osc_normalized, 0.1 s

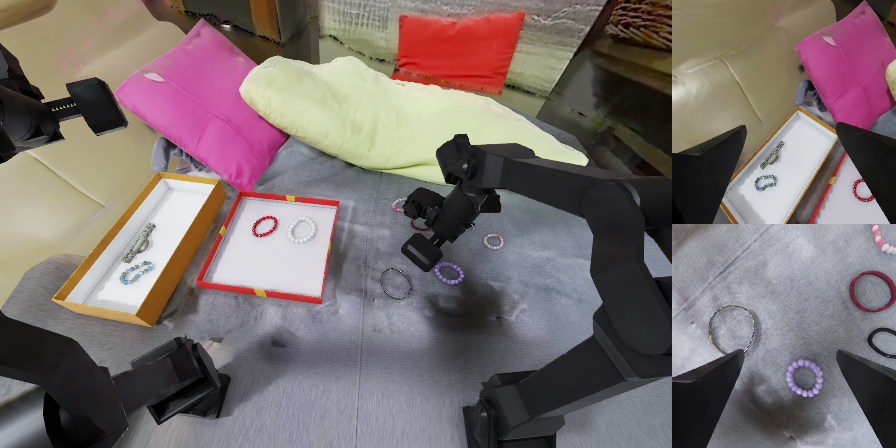R 302 -151 74, 8 13 -99, 79 -61 -2, 86. L 266 440 329, 63 49 -60, 62 -79 0, 86. Camera -45 4 570, 61 7 -79, 11 -99 0

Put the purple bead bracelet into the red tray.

[-0.024, -0.106, -0.033, 0.007, 0.006, 0.044, -0.99, 0.000, 0.000, 0.000, 0.000, 0.000, 0.000, -0.99]
